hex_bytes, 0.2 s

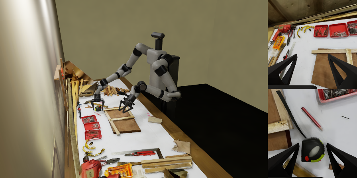R -327 800 1669, 5 92 -40, -99 1 -10, 78. L -86 641 1306, -61 66 -44, -37 25 89, 89. Base. Camera 821, 0 34 94, 100 0 0

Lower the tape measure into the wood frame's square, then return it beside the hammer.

8137FE7D27EF7F280D207800800800800800800027800800800
